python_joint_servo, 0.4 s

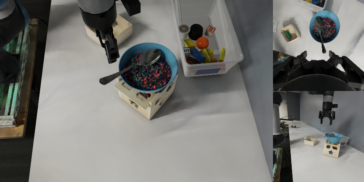R joints -217 -88 81 -84 -90 -57, 485 -202 306, 0 0 -100, 34 -94 0, 85. Camera 542 -604 841, 2 45 -89, 100 -6 -1
arm.servo_j([-3.794, -1.529, 1.419, -1.463, -1.570, -0.998])
arm.gripper.move(0.085)

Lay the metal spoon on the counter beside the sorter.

arm.servo_j([-3.811, -1.490, 1.388, -1.464, -1.572, -1.089])
